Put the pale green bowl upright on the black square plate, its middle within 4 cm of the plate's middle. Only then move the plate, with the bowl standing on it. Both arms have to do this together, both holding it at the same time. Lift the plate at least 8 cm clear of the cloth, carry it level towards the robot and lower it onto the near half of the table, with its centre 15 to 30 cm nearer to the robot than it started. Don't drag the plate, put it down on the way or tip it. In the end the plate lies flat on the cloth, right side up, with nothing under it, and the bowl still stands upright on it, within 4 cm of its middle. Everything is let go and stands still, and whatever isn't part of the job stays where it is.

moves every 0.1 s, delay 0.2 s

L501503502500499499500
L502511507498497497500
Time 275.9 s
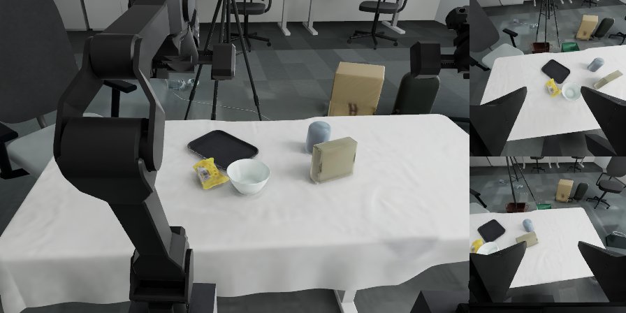C533 R602561418505564577600499494086 L477566423502567574600502496087

L506520514497494494500
L510530519495491491500
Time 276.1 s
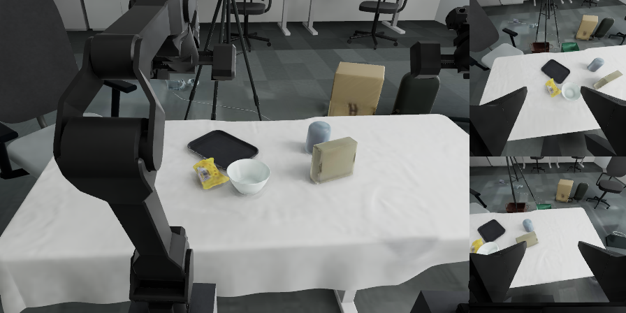C533 R602561418505564577600499494086 L478567423502567574600501496086

L514539522494488489500
L517547523493486487500
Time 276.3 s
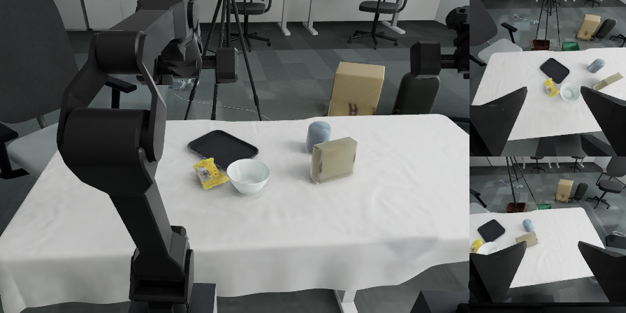C533 R602561418505564577600499494086 L479571426502569572600496501086

L520555522493485487500
L522559519493483486500
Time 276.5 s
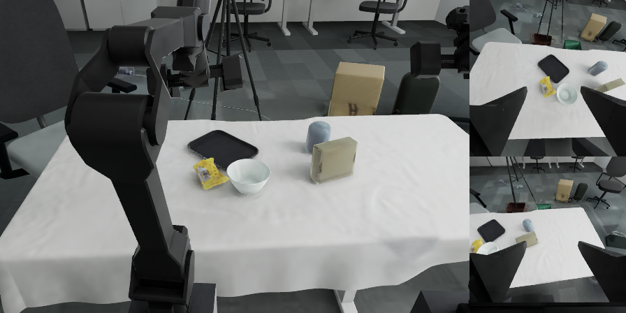C533 R602561418505564577600499494086 L483580430501572569599489510086

L522561514494482487500
L522561509494483488500
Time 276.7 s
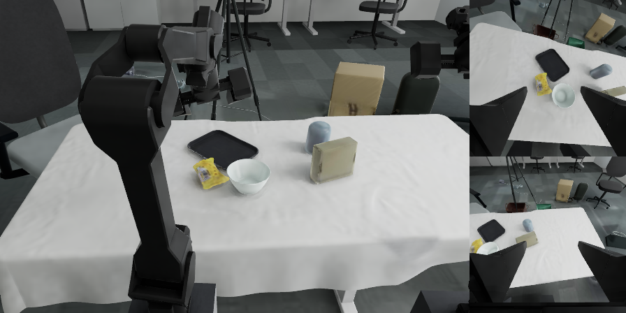C533 R602561418505564577600499494086 L487591434500576565596481522086

L520559503494483489500
L519554499495484491500
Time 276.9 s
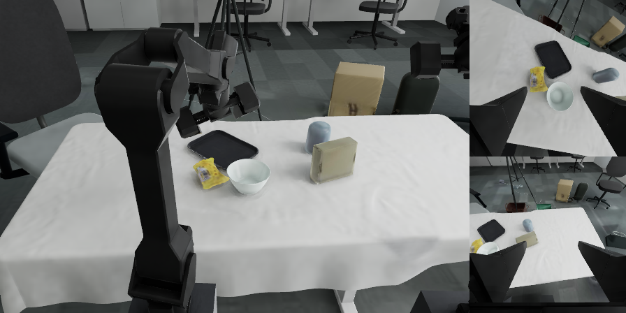C533 R602561418505564577600499494086 L493606437498579561588473538086

L515548496496485493500
L512539495498488494500
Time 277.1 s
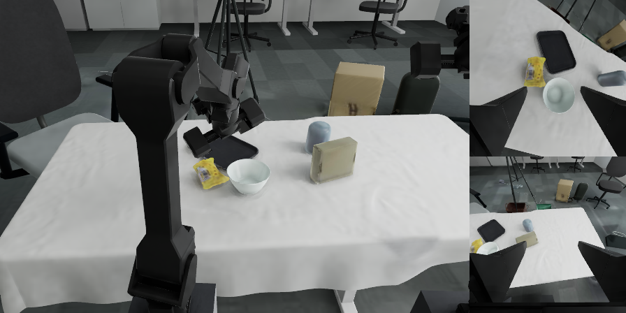C533 R602561418505564577600499494086 L497618436496582557582470549086

L508529496498491496500
L504517497499494498500
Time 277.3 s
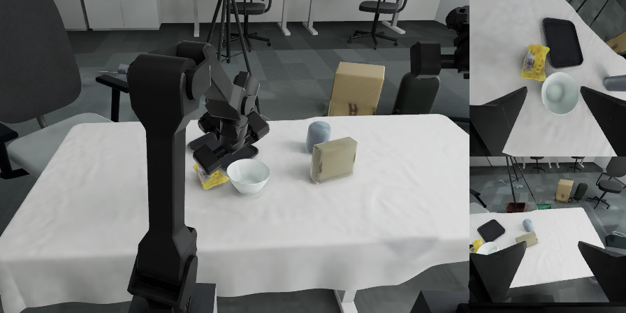C533 R602561418505564577600499494086 L500626435494583555576468557086

L501506499
hold
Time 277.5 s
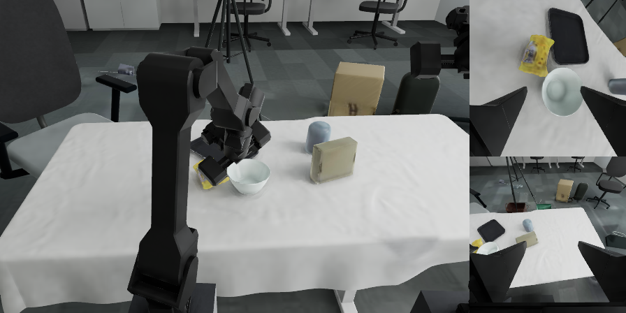C533 R602561418505564577600499494086 L501630434492584554572467561086

hold
hold
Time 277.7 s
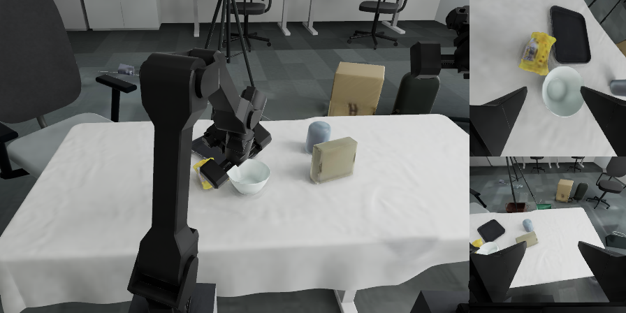C533 R602561418505564577600499494086 L501630434492583555572467561086

hold
L498495500499498499500
L495490500499495498500
L493491500498490496489
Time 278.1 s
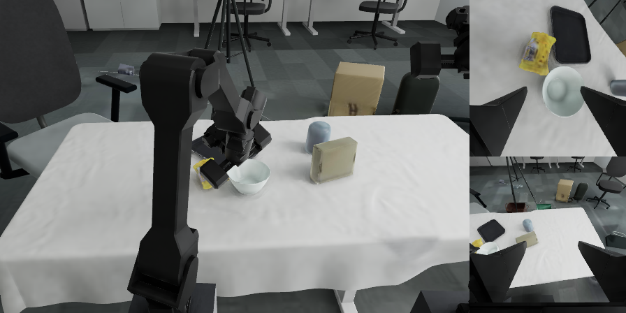C533 R602561418505564577600499494086 L501630434492584554572467561086

L490496501497486495489
L488499501497484495490
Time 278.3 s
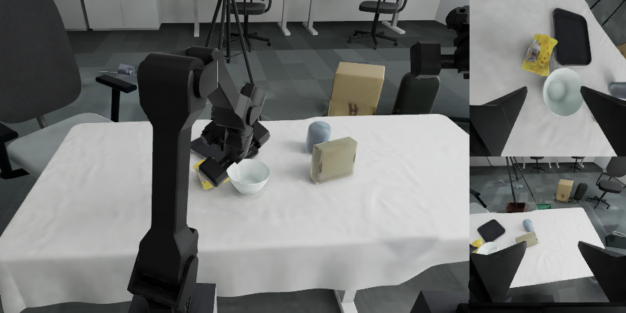C533 R602561418505564577600499494086 L500628434491584553569467565082

L487500501497483495494
L489505502497485495487
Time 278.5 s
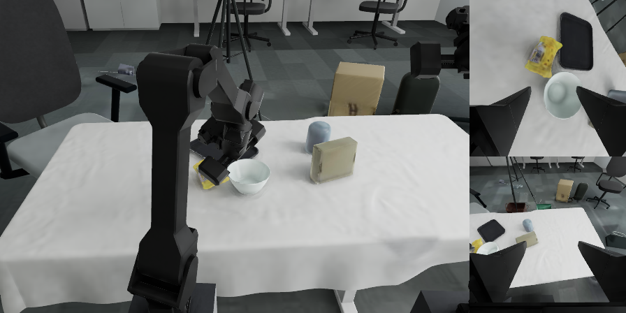C533 R602561418505564577600499494086 L497627434487586549558466574068

L491508503497488496490
L493508503498492497500
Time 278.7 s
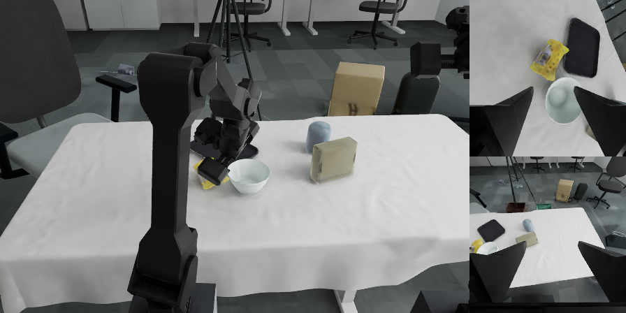C533 R602561418505564577600499494086 L495628434485587547550466579062

L497510502499496499493
L500512503501499499488
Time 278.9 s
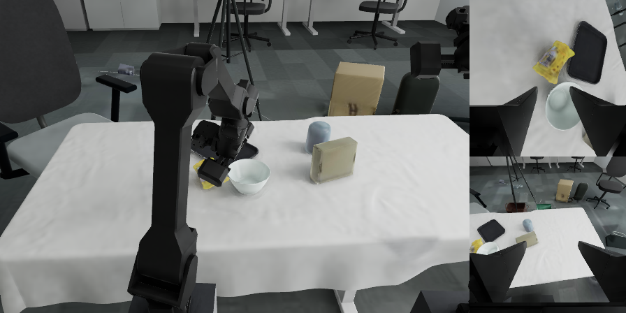C533 R602561418505564577600499494086 L493630435483588543543467584054

L500515502
L499515502
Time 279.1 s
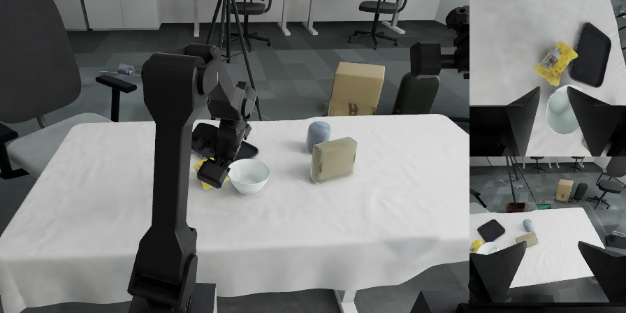C533 R602561418505564577600499494086 L493632435483589543541467585045

L500514503
L500514502499500500489
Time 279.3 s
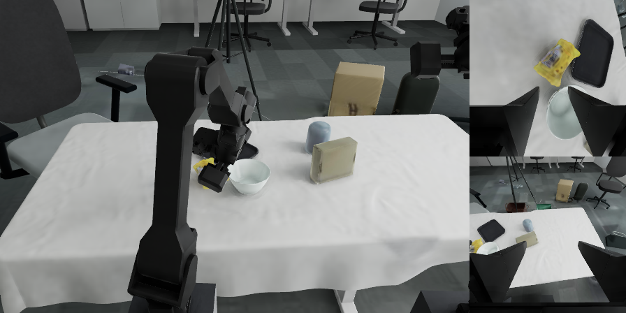C533 R602561418505564577600499494086 L493635435483589543541466585045

L500514503500500500489
L500513502
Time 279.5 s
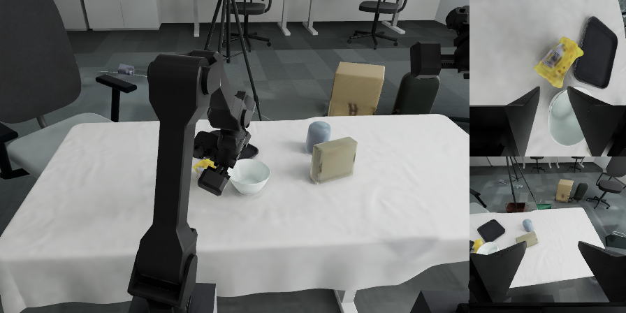C533 R602561418505564577600499494086 L493637436483589543541466585039

L499512501500500500494
L499510501500500500490
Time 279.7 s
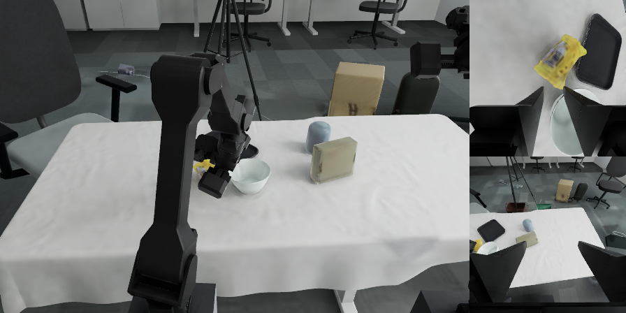C533 R602561418505564577600499494086 L492640436483589543541466585032

L500506501500500500477
L500501501500500500477
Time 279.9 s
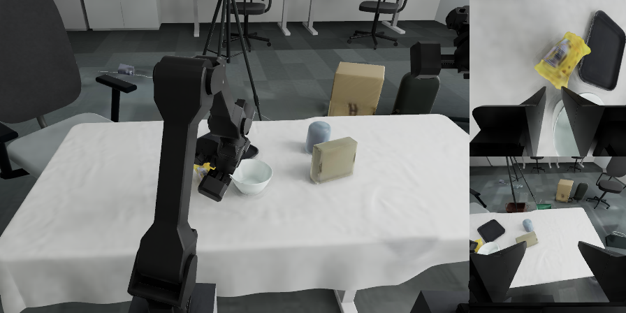C533 R602561418505564577600499494086 L492642437483589543541466585023

L500499501500500500490
hold
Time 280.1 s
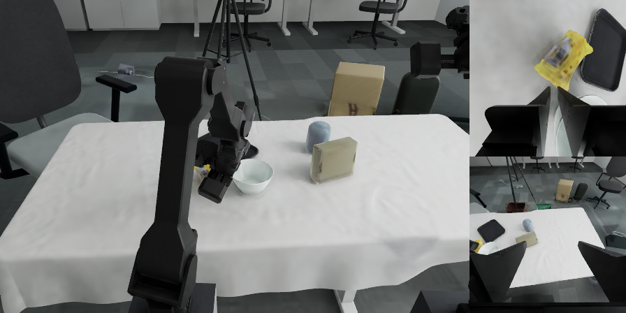C533 R602561418505564577600499494086 L492644437483589543541467585000

hold
hold
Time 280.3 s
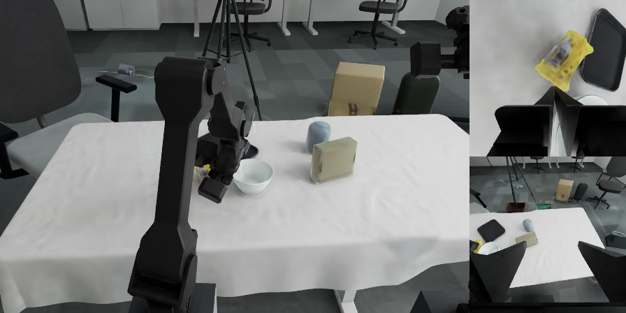C533 R602561418505564577600499494086 L492643437483589543541467585000

L501494500
L500487500
L500484500
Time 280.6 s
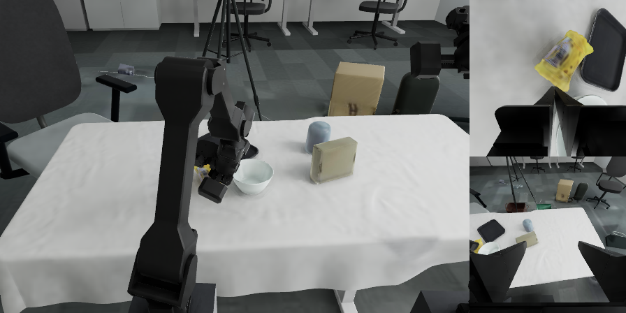C533 R602561418505564577600499494086 L492643437483589543541467585000

L500490500
L501490500
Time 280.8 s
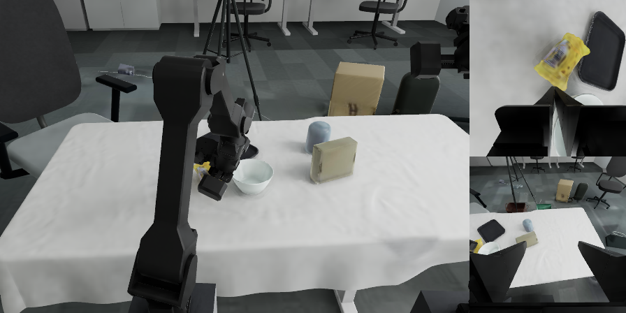C533 R602561418505564577600499494086 L492641437483589543541467585000

L500487500
L500484500
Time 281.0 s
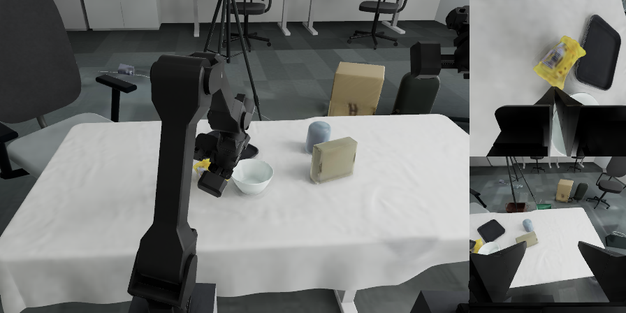C533 R602561418505564577600499494086 L492639437483589543541467585000

L499485500
L500489500
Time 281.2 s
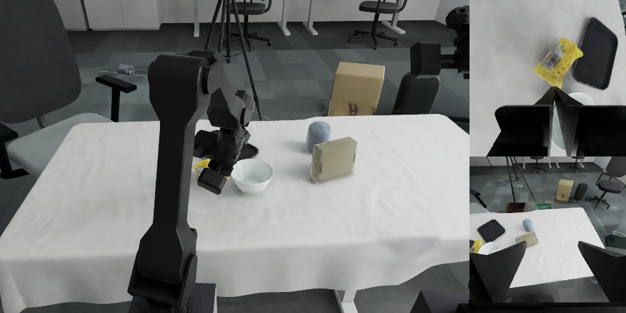C533 R602561418505564577600499494086 L492635437483589543541467585000

L500488499
L500486500
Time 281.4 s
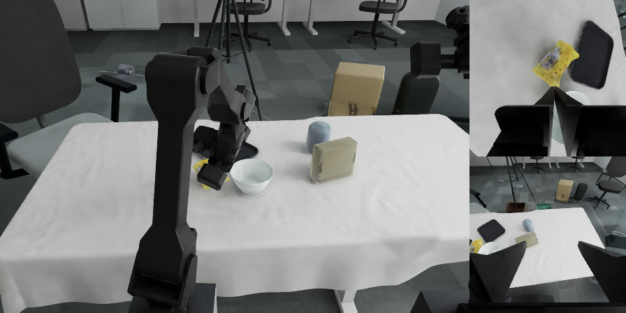C533 R602561418505564577600499494086 L492633437483589543541467585000

L500485500
L500489500
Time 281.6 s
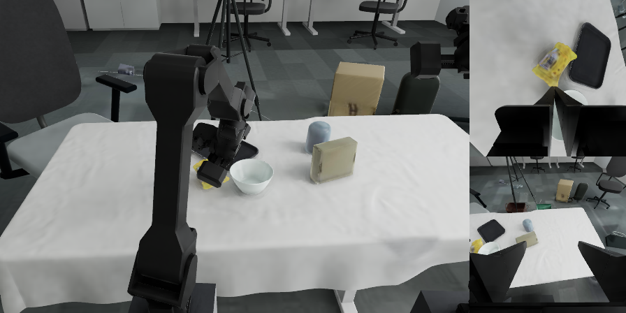C533 R602561418505564577600499494086 L492631437483589543541467585000

L500495500
hold
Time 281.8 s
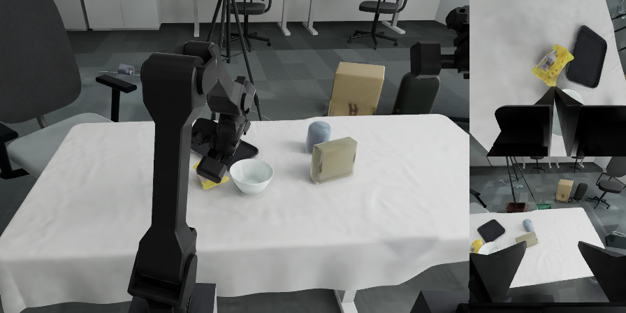C533 R602561418505564577600499494086 L492628437483589543541467585000

hold
hold
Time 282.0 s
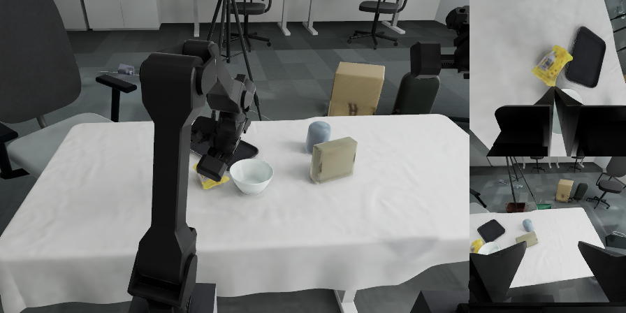C533 R602561418505564577600499494086 L492627437483589543541467585000

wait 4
L504502499500503501514
L508504497501506501511
L512505496501509502531
L513505495501509502517
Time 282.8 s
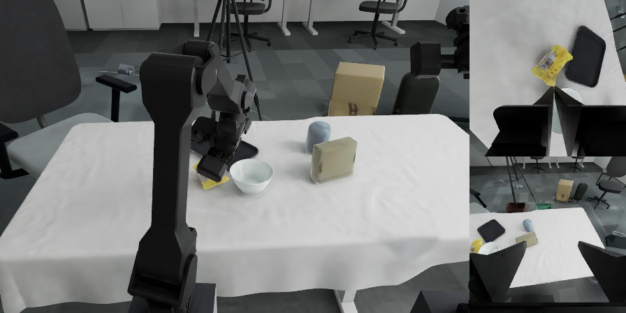C533 R602561418505564577600499494086 L493628436483589543543467584008

L513505496502509502510
L508503498501506501500
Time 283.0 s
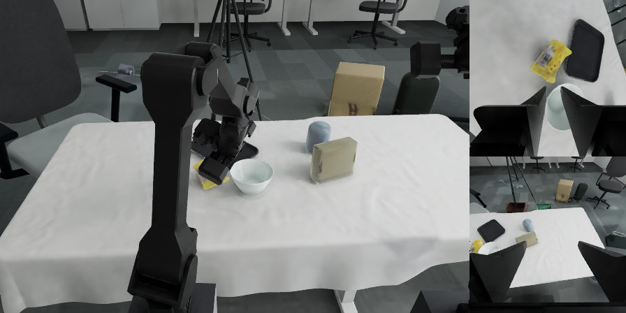C533 R602561418505564577600499494086 L495629435485588545548467581028

L508504498501506502522
L510504497501507502522
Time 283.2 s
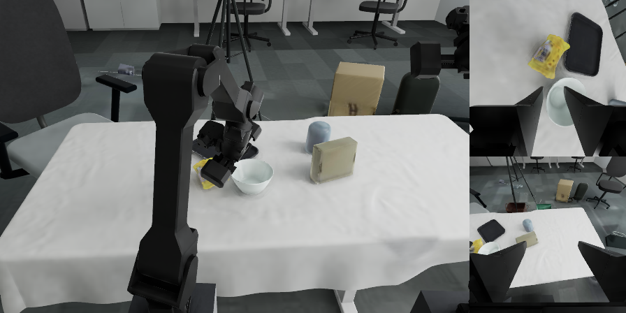C533 R602561418505564577600499494086 L498630434487587547553466578032

L513506495501509502510
L510505497501507502500
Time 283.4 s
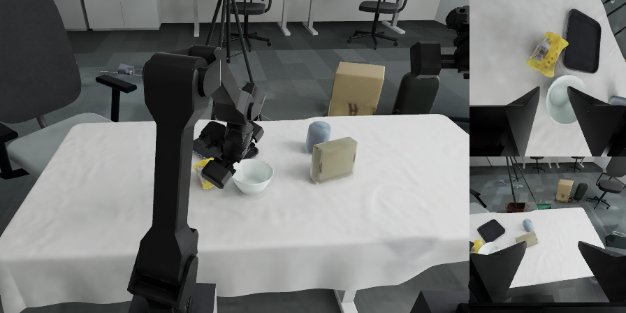C533 R602561418505564577600499494086 L499631434488587548557467575050

L505508500501504501491
L503512501501502500491
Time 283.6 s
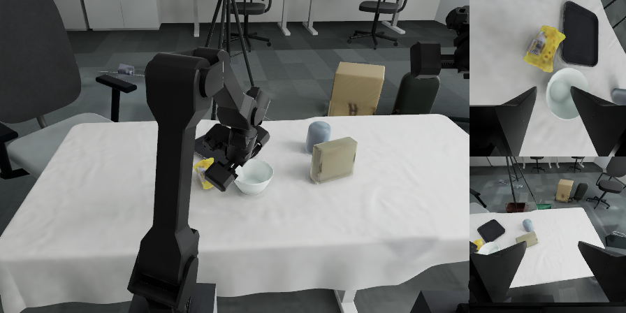C533 R602561418505564577600499494086 L502632433490587549562467571054

L502515502500502500500
L502516501
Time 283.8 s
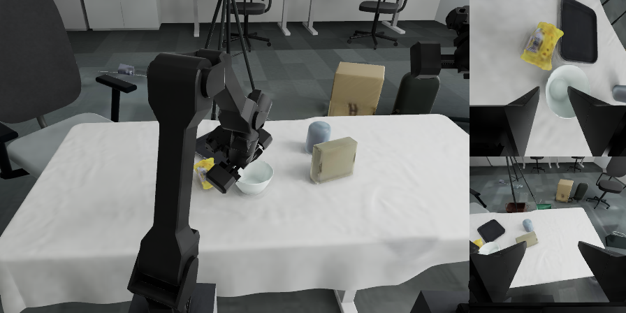C533 R602561418505564577600499494086 L503634433491586550564467570045

L501510502500501500500
L500510502501501500488
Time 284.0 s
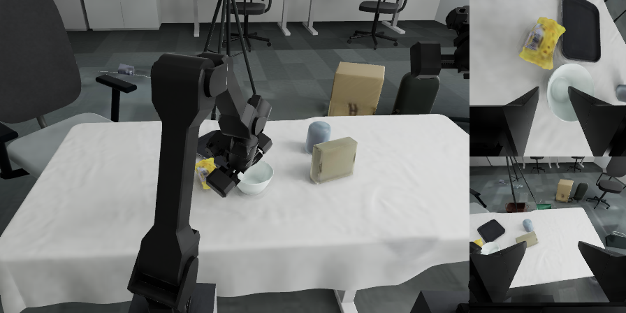C533 R602561418505564577600499494086 L503637433491586550564467569045

L500511502500501500488
L500512502
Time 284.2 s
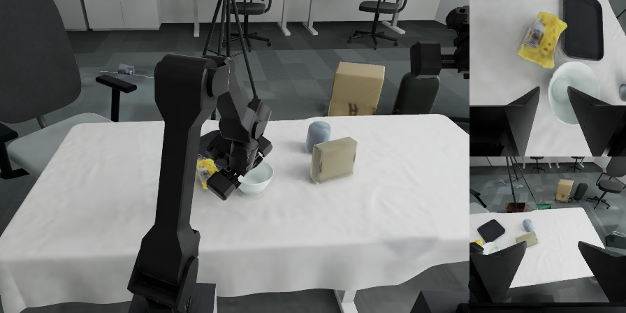C533 R602561418505564577600499494086 L503639433492586550565466568035

L500510501500500500495
L500508502501500500491
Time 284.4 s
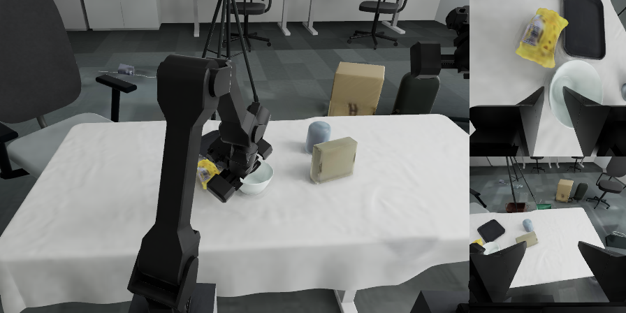C533 R602561418505564577600499494086 L503641434492586550565467568031

L500505502500500500477
L500502501500500500476
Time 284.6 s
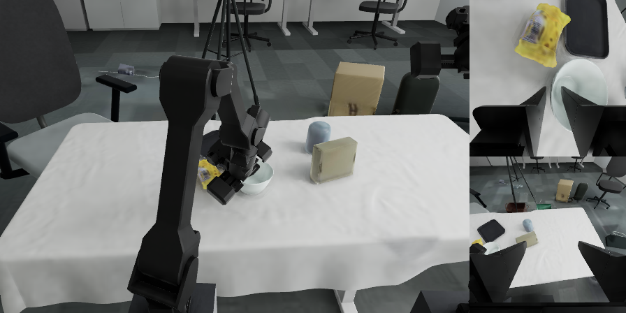C533 R602561418505564577600499494086 L503643434492586550565466568023

L500499501500500500490
hold
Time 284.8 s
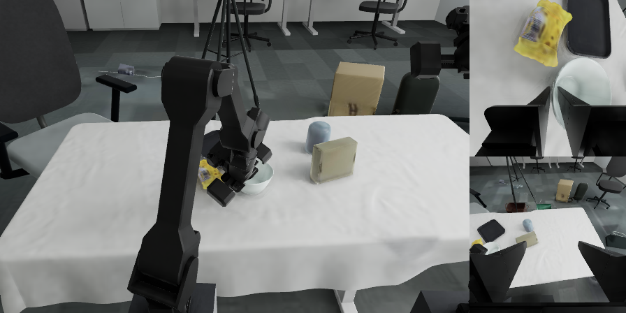C533 R602561418505564577600499494086 L503644434492586550565466568007

hold
L500499501
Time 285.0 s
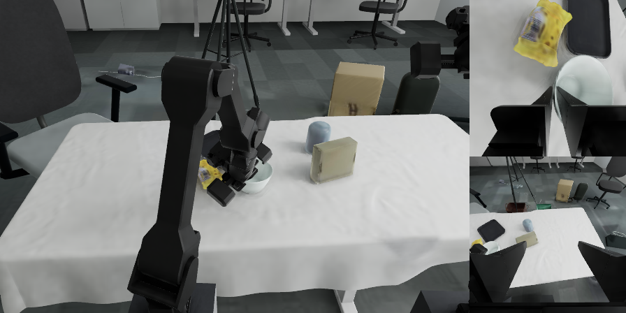C533 R602561418505564577600499494086 L503644434492586550565467568004

L500494500
L499488500
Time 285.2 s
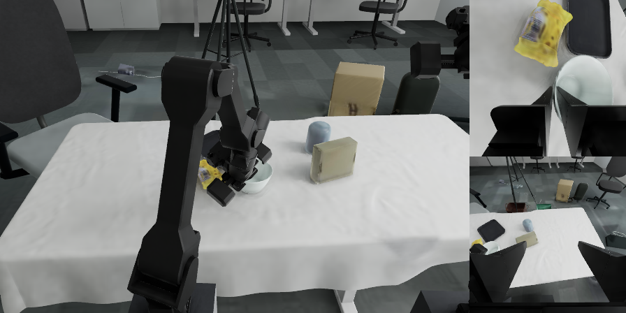C533 R602561418505564577600499494086 L503644434492586550565467568004

L500484500
L500485500
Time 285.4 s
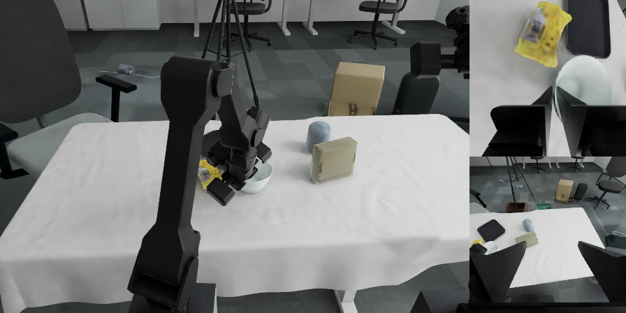C533 R602561418505564577600499494086 L503643434492586550565467568004

L500485500
L499485500
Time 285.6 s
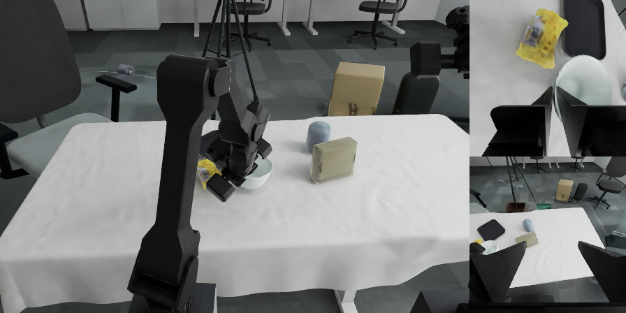C533 R602561418505564577600499494086 L503640434492586550565467568004

L500491500
L500496501
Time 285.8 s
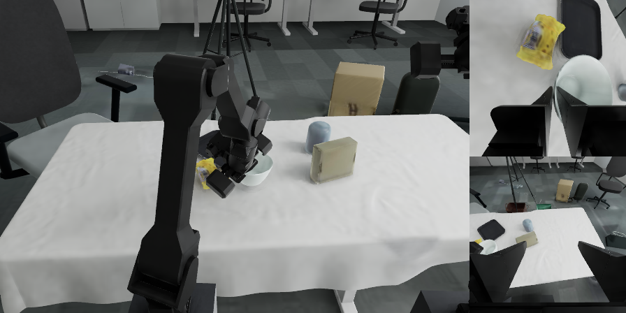C533 R602561418505564577600499494086 L503637434492586550565467568004

hold
hold
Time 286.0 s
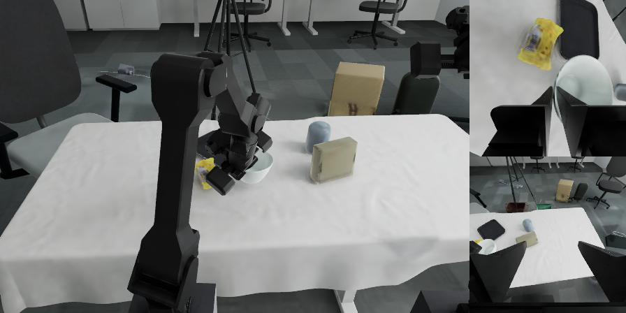C533 R602561418505564577600499494086 L503635434492586550565467568004

hold
hold
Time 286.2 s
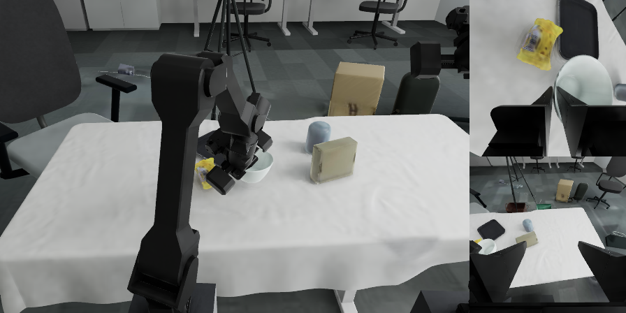C533 R602561418505564577600499494086 L503635434492586550565467568004

L500501502
L499499510500501501497
L499497521499504501497
L497496531499506500497
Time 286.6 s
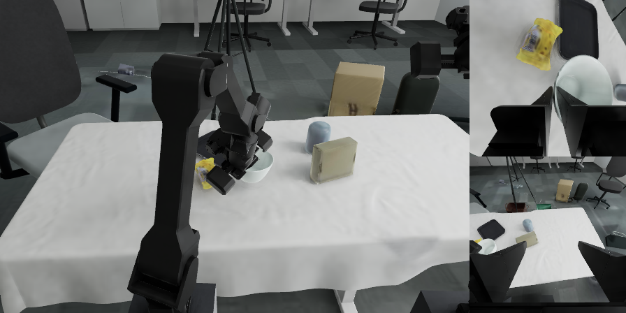C533 R602561418505564577600499494086 L503635435492586550565467568004

L494496539498508500497
L491496545498509501497
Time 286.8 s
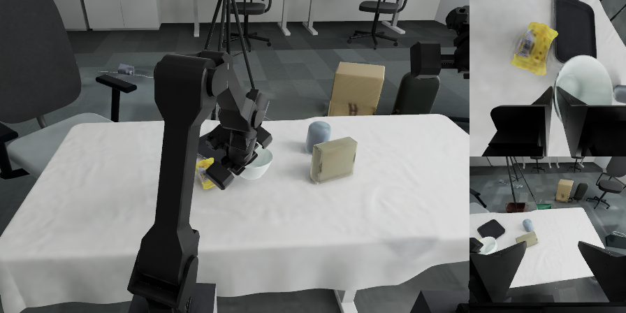C533 R602561418505564577600499494086 L503635440493587550568468566004

L487495549499510501497
L482495549500510501497
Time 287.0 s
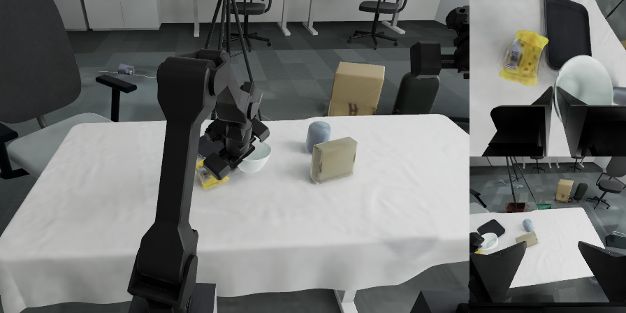C533 R602561418505564577600499494086 L502634448496587548571468563004

L478496548500511500497
L475497545501511500497
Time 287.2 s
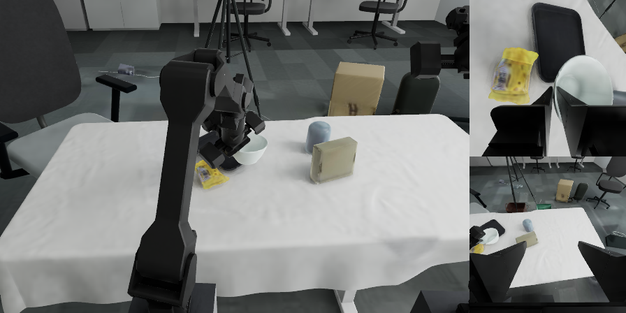C533 R602561418505564577600499494086 L498634460500588548576469557004

L474499541502511500497
L474499536502510501497
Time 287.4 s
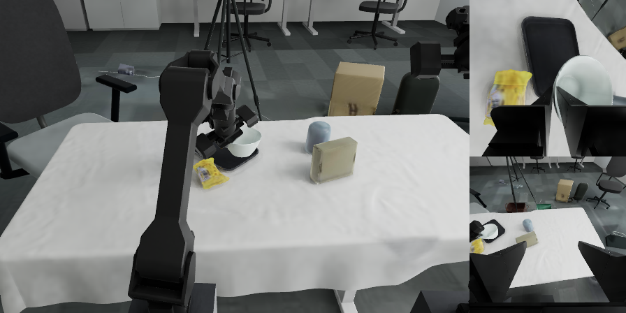C533 R602561418505564577600499494086 L493634469504588548580469551004

L475500529501509501497
L478498523502507501497
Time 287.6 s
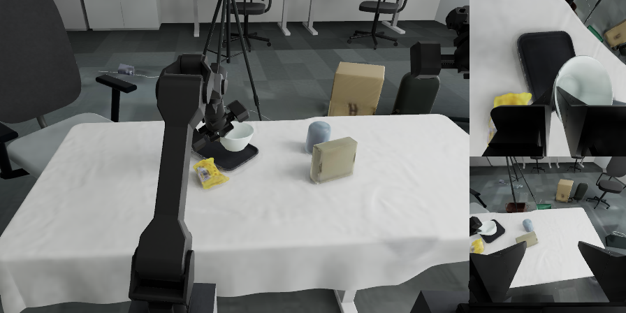C533 R602561418505564577600499494086 L489634475507587549583468546004

L483500516502505500497
L490500509501503500497
